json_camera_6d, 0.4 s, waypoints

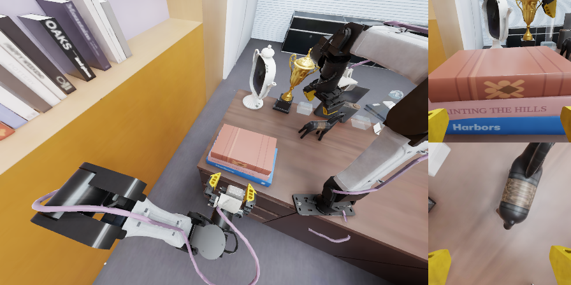R 417 -151 554, 31 49 81, 28 77 -58, 80. L 61 125 440, 36 -77 53, 93 31 -18, 91. Camera 545, 1 -57 -82
{"right": {"position": [0.417, -0.151, 0.554], "rotation": [0.906, -0.412, -0.100, 0.285, 0.766, -0.577], "gripper": 0.080}, "left": {"position": [0.061, 0.125, 0.440], "rotation": [0.023, -0.559, -0.829, 0.932, 0.312, -0.185], "gripper": 0.091}}

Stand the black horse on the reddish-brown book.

{"right": {"position": [0.414, -0.140, 0.576], "rotation": [0.882, -0.258, -0.394, -0.026, 0.809, -0.588], "gripper": 0.080}, "left": {"position": [0.060, 0.125, 0.437], "rotation": [0.015, -0.562, -0.827, 0.930, 0.311, -0.195], "gripper": 0.091}}
